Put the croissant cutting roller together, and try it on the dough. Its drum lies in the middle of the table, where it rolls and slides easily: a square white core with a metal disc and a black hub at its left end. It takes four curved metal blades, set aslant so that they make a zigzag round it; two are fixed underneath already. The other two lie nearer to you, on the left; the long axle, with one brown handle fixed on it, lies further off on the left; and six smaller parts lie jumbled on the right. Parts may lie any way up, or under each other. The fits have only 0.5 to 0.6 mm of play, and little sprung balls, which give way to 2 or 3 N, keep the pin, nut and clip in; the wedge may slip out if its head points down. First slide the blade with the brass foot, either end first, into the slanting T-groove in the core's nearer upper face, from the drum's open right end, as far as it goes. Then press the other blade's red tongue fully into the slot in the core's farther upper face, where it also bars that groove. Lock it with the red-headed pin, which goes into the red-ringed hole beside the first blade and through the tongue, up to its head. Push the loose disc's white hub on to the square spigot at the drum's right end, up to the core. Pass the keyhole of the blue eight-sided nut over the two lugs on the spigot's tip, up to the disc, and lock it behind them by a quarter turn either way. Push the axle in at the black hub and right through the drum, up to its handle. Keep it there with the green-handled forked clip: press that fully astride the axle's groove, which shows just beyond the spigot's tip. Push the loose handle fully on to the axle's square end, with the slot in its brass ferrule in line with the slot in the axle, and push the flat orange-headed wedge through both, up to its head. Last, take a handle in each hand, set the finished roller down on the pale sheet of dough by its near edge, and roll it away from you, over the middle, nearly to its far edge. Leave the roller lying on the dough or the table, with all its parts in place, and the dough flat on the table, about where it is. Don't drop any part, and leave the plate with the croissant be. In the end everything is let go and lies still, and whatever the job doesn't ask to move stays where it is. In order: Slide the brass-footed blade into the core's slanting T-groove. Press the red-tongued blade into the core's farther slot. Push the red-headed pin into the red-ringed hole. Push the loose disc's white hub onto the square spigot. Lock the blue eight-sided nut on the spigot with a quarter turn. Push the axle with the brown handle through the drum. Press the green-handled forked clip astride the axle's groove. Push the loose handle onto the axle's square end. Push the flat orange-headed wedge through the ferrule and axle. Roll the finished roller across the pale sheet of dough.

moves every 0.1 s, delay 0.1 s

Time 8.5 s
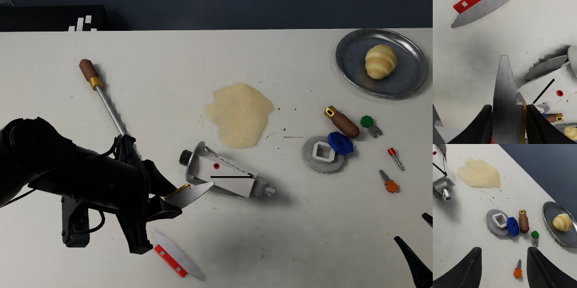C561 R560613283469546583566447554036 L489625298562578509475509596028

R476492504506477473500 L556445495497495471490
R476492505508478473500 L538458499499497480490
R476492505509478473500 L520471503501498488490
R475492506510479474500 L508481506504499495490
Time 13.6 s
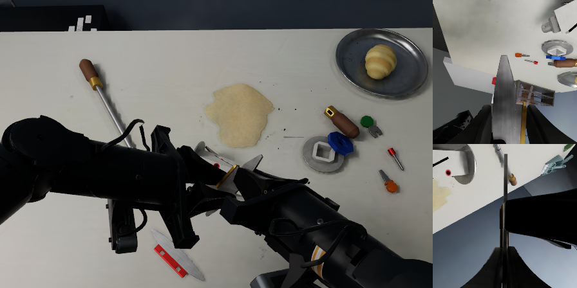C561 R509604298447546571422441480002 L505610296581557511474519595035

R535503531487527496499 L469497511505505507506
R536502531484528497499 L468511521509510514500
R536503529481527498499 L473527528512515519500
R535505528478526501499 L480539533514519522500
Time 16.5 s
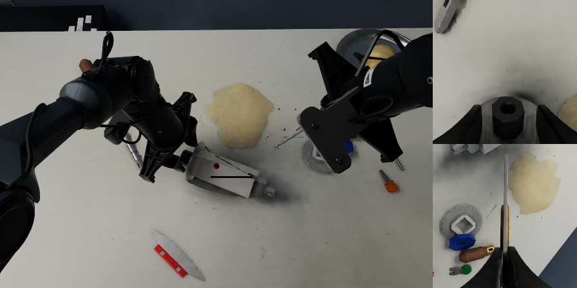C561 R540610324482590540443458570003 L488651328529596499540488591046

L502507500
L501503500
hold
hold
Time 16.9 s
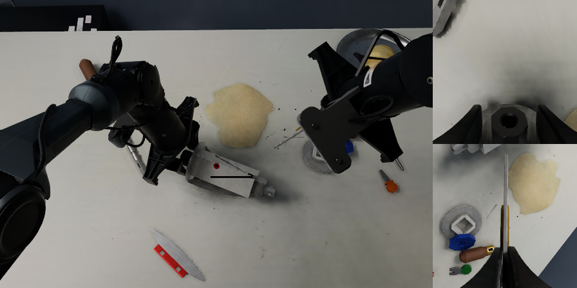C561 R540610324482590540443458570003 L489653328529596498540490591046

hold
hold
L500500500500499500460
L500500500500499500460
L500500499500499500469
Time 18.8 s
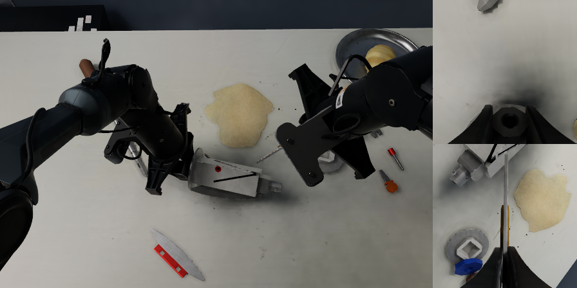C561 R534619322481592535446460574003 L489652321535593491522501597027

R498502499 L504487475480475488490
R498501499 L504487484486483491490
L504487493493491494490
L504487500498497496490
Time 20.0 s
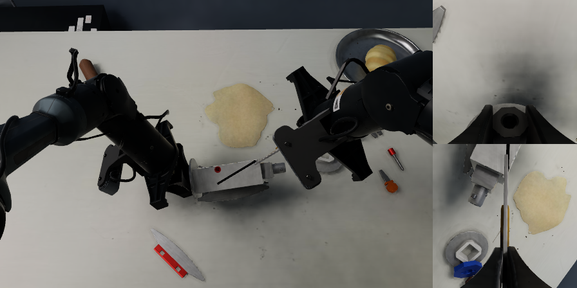C561 R533620322480591535446460574003 L490649314548586484497520598027

L500499502
hold
hold
hold
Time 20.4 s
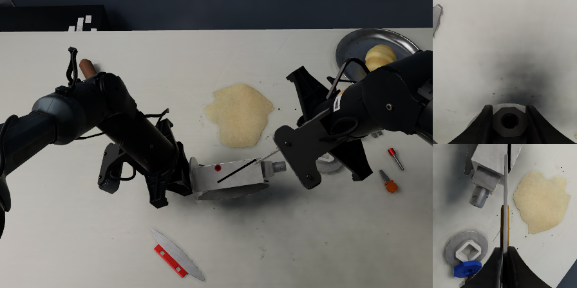C561 R533620322480591536446460574003 L490649314548586484497520598027

hold
R495507501497501502499
R489513502495501504499
R486516502495501505499
R484516502496501504499
R488510502498500503499
R493506501
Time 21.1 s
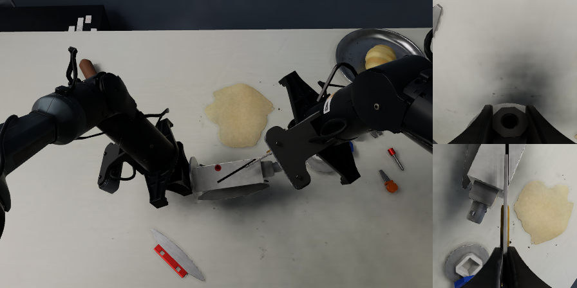C561 R530624322477592532448460576003 L490649314548586484497519598027

R496504501
R498504501
R498504501
R498504501
R498503501
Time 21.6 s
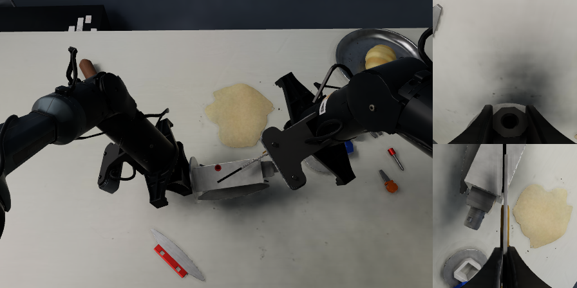C561 R529624322476592532449460576003 L490649314548586484497519598027

R499501501
hold
hold
hold
hold
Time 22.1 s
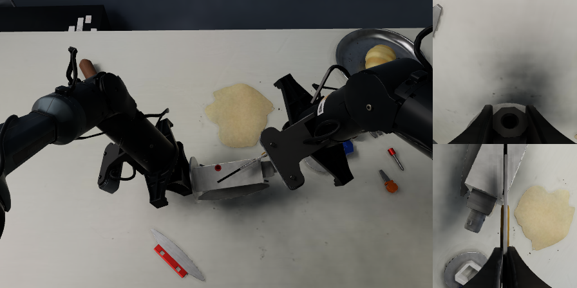C561 R529625322476592531449461577003 L490649314548586484497519598027

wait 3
R498502500
R496504499501500499499
R495505499
R496505499
R500507499
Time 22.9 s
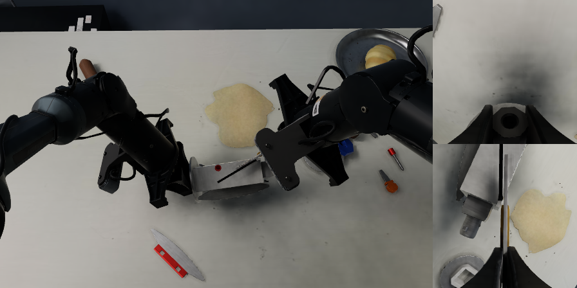C561 R527625322475591532449460576003 L490649314548586484497519598027

R502508499
R503508497
R503507495
R501507494
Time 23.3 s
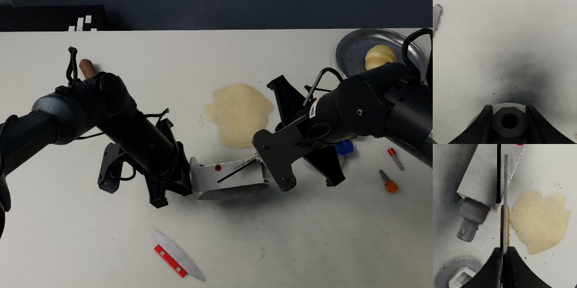C561 R526626322475591532449459576003 L490649314548586484497519598027

R499506494
R497505495
R496505495
R498505496
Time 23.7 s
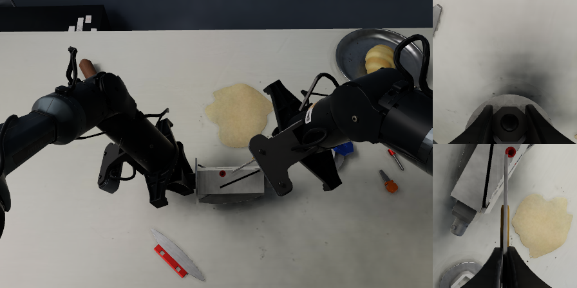C561 R525627321475591532449459576003 L490649314548586484497519598026

R500505497
R502505498
R503505498
R503504498
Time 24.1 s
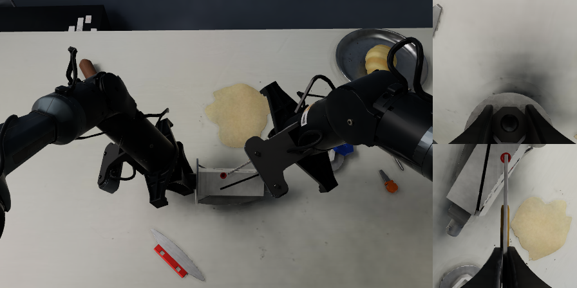C561 R524627320475591532449459576003 L490649314548586484497519598026

R503504498
R502504498
R502503499
hold
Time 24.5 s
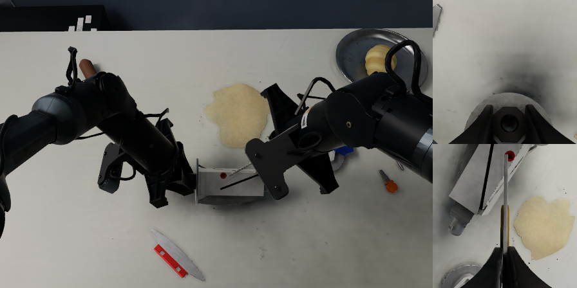C561 R524628320476592532449460576003 L490649314548586484497519598026

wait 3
R505494501501500499499
R510489502502500498499
R514484503502500498499 L501500500499500495490
R517479503502500498499 L501499500499499491490
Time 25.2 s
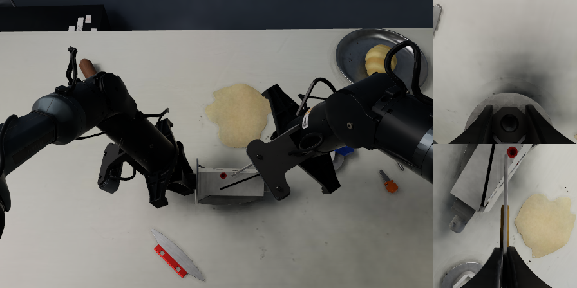C561 R526628320478592533448460576003 L490648314549586484498519598026

R517476503503499497499 L501500499499499488490
R516474503503498497499 L501502496498499486490
R511480502503498498499 L502502496498498486490
R507486501 L502502496498498486490
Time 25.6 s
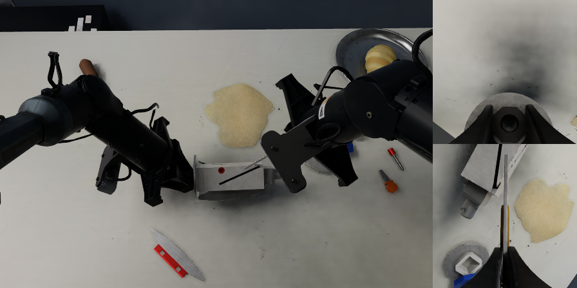C561 R530623322480592534447460575003 L490647315560579486498519598026

R503490501 L502502496498497486490
R502491500 L502501496499497486490
R503491500 L502501495499498490490
R502491500 L502501494498500494490
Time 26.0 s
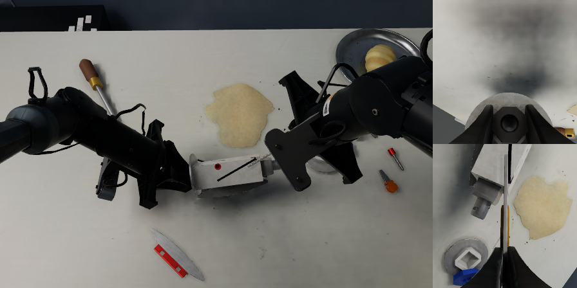C561 R531622322480592535446460574003 L490647316571570489497517598026

R502493500 L502501494497501497490
R501495500 L502502493497501499490
R501498500 L502502493497501499490
L502501494497501499490
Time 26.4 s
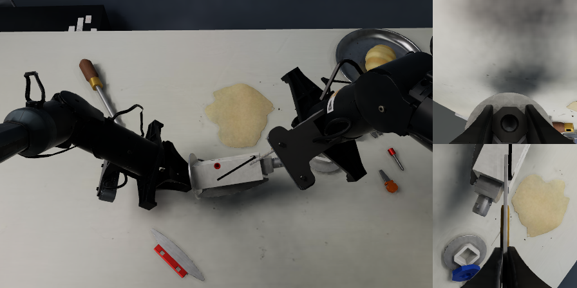C561 R532620322480591536446460574003 L490648316573568490498517599026

L501501494497500499490
L501501495
L501501497
hold
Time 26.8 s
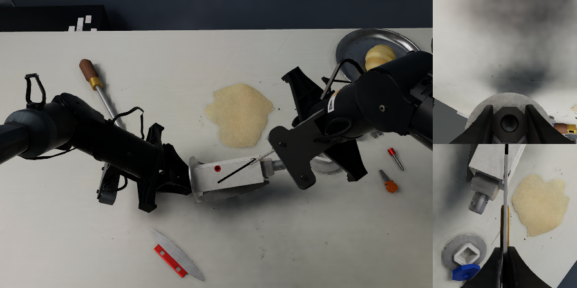C561 R532620322480591536446460574003 L490648315573567488498519598026

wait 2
R495505501
R491511502500499501499
R487513501
R486514500
R489513499
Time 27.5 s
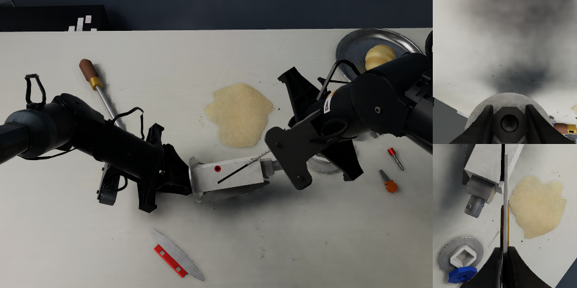C561 R530621322479591536445458573003 L490648315573567488498519598026

R494511499
R497510499
R498510499
R498510499
R498510499
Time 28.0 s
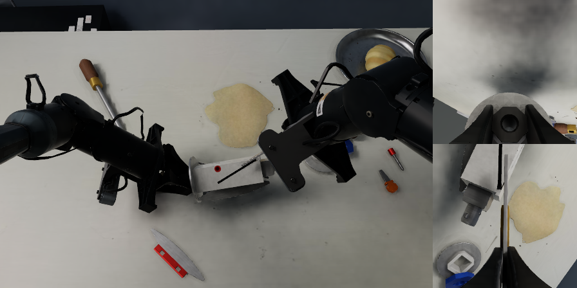C561 R528622322479591536445458572003 L490648315573567488498519598026

R498508499
R499504500
R499502500
hold
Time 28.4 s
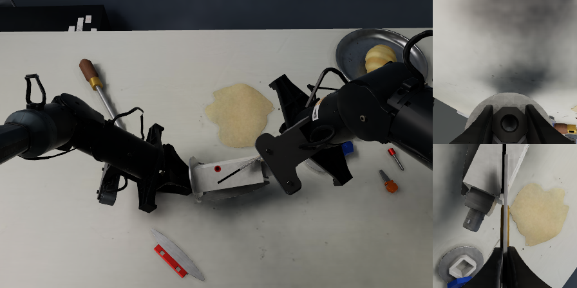C561 R528624322479591535445459573003 L490648315573567488498519598026

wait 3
R498502499501500502499
R497504498501500503499
R496505499502500503499
R496503499502499503499
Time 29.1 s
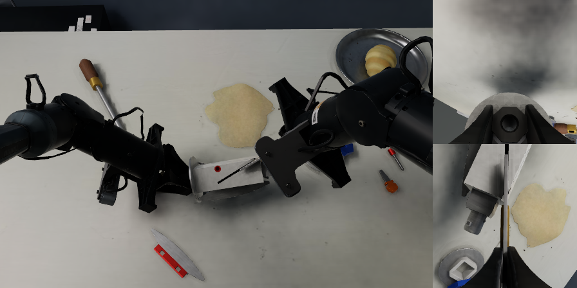C561 R528625322479591536446458573003 L490648315573567488498519598026

R496502499501499503499
R497501499
R498500497
R498500496
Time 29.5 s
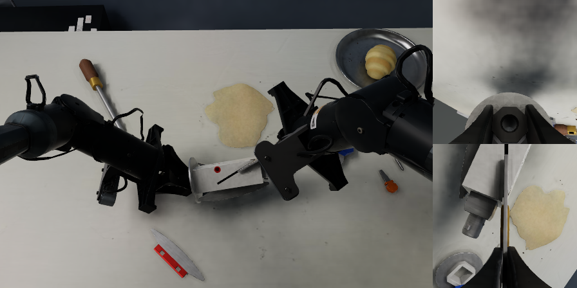C561 R527627322477590537446456572003 L490648314573567488498520598026

R497500495 L500498501
R495500494 L500498501
R492500494 L500498501
R490500494 L500498501
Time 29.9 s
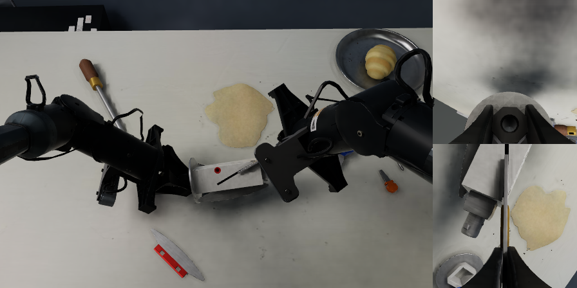C561 R528628322477590538446456572003 L490648314573567488497520598026

R490499494 L500498501
R491499495 L501498501
R492499495 L501498501
R492499495 L501498501
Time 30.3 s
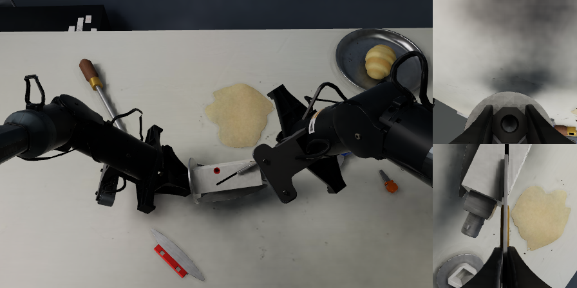C561 R527628321478590538447456572003 L490648314573567488498520598026

R492499495 L501498501
R492499495 L501498501
R492499495 L501499501
R493499496 L502499501
R494499496 L502499501
R495499497 L502499501
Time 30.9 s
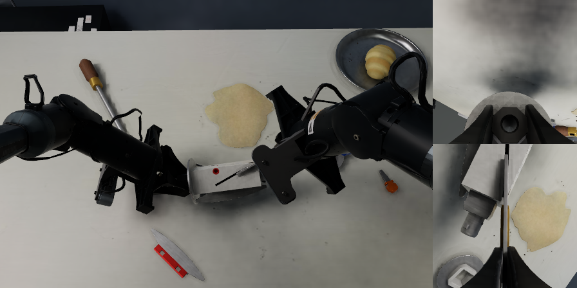C561 R527628321477590538446456572003 L489649314572568488498520598026

R495499497 L502499501
R495499498 L502499501
R495499498 L503499501
R495499498 L503499501
R496499498 L503498501
R496499497 L503498501
R496499498 L503499501
R495499498 L503499501
R495499498 L503498501
R496499498 L502499501
R499497499 L502499501
R502495500 L502499501
R506493501 L502499501
R509491502 L502499501
R511490503 L502499501
R513490504
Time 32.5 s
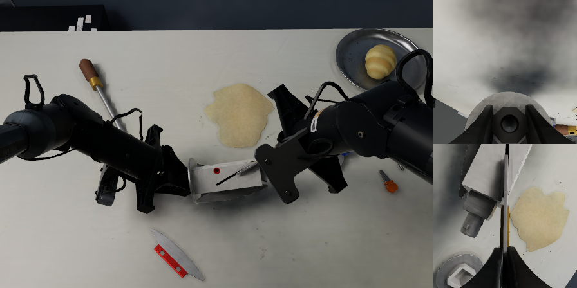C561 R527627321476590537446456571003 L490648314573567488498520598026

R512492504
R512493505 L496502500
R514494506 L494504499
R514494506 L494505499
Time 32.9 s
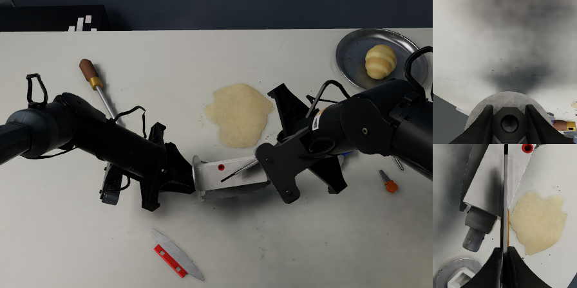C561 R526627320474589536447455572003 L492647315574566489497520598026

R514494506 L495504498
R514494506 L496504498
R512495506 L496504499
R509497505 L497503499
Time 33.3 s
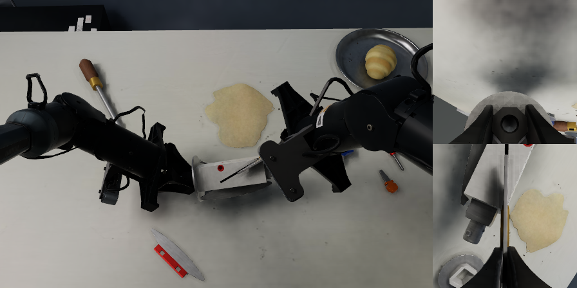C561 R528626321474590536447456572003 L491647315574566489498520598026

R505498503 L498503499
R503499502 L500502498
R502500501 L500502498
L500502498
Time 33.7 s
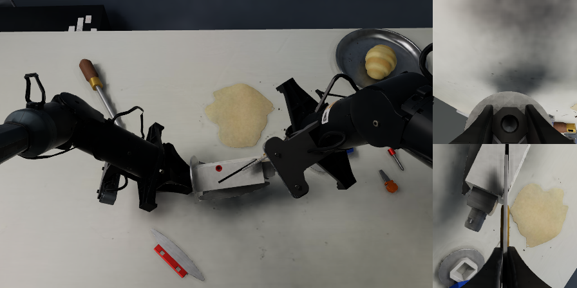C561 R529625321475590536447456572003 L491647315573567489497520598026

L501501499
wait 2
R496501499498500500499
R493502498496501500499
R492504498495501500499
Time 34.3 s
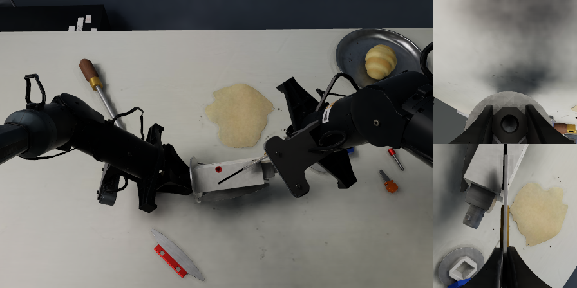C561 R529624322475590537447456572003 L490648315573567488497520598026

R492508498494501500499
R494511498495501500499
R495512499496501500499
R496511497
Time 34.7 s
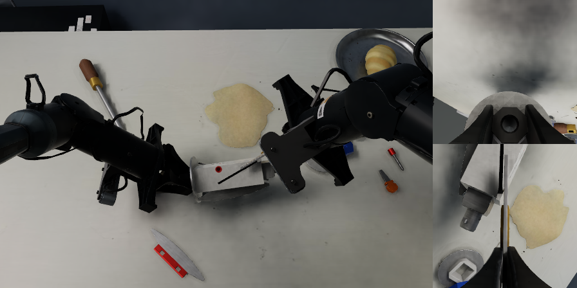C561 R528625322476591534447458573003 L490648315573567488497520598026

R497510496
R495509495
R494510494
R491510494
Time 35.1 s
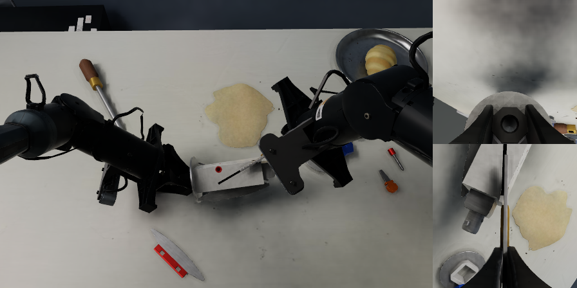C561 R528626321476591533447459574003 L490648315573567488497520598026

R489510494
R491509496
R494509497
R497509498
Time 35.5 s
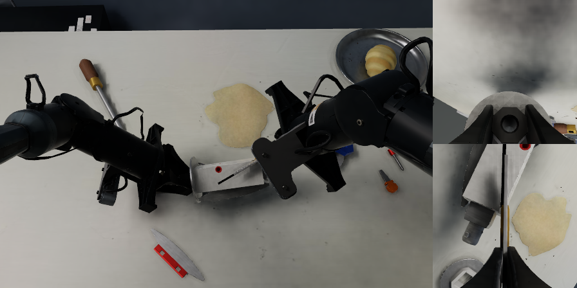C561 R526626320475591533447459574003 L490648315573567488497520598026

R497509498
R497509498
R497509498
R497508498
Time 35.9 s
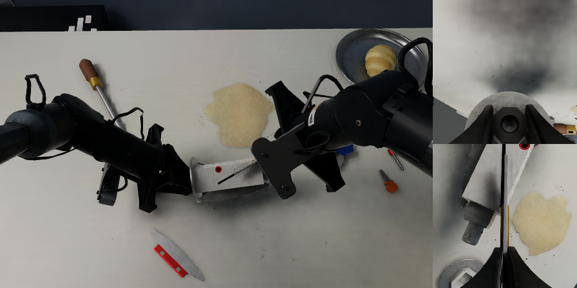C561 R526627320476591533448459575003 L490648315573567488497520598026

R499506498
R499504498
R499502498 L500498500
R499502498
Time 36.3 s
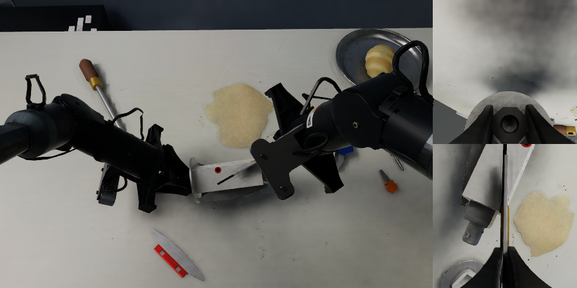C561 R526628321476591533448459575003 L490648315573568488497520598026

R499502498 L501498500
R499501498 L501498500
hold
hold
hold
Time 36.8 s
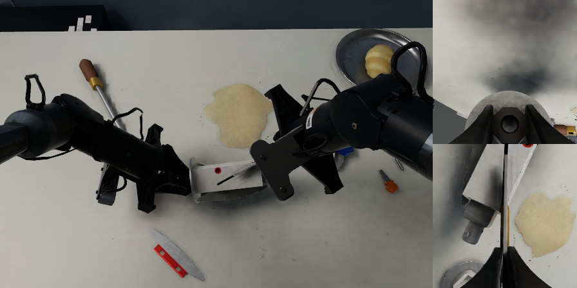C561 R526628320476591533448460575003 L490648315573568488498519598026

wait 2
R503497502
R507495503501499501499
R509495503
R509496502
R507496501
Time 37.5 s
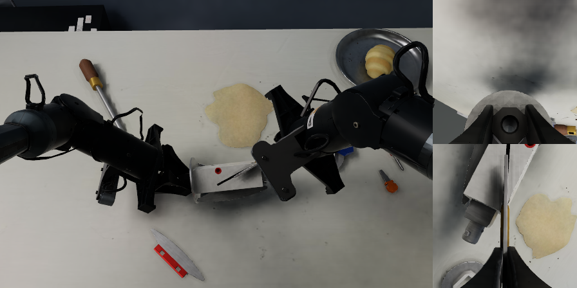C561 R526629320476592532447460575003 L490648314573567488498520598026

R506496501
R504496501
R502496501
R499496500
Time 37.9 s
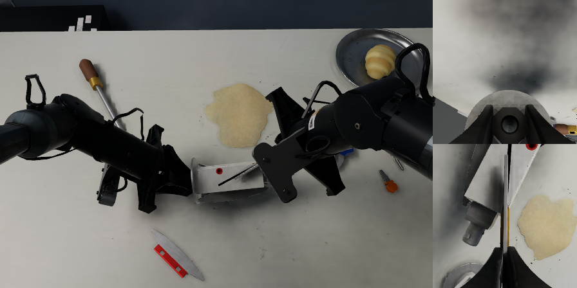C561 R526629320475592532447460574003 L490648314573567488498520598026

R497497501
R498496502
R501496503
R502496504 L499502501
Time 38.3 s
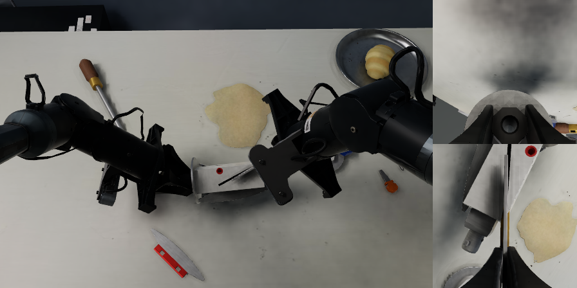C561 R525629319475592532447460575003 L490647314573567488498520598026

R502496504 L499502501
R503496504 L500502501
R503496504
R502496504
R502496503 L499501501
R501496502 L499501501
R501497502
R500497502
R500497502
R500497502
R500498501
R500498501
R500498501
R500498501
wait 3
R500500500499501503499
R500502499498502507499
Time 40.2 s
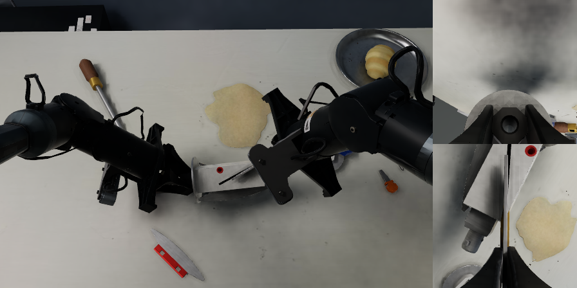C561 R525629319475591532447459575003 L491647314574567488498520598026

R497503497498502507499
R494504496498502506499
R491504495499501504499
R489504494499500503499
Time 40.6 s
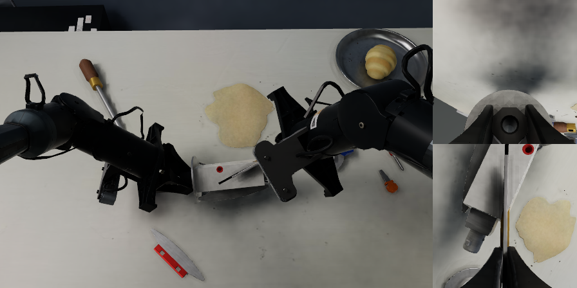C561 R526629320472591532450458576003 L490647315573567489497519598026

R490504494
R491504494
R492504494
R492503494
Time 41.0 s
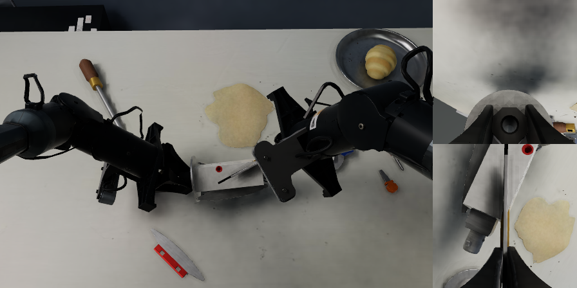C561 R525630320471590532451457576003 L490647315573567489497519598026

R492503494
R493503495
R495502496
R497501498
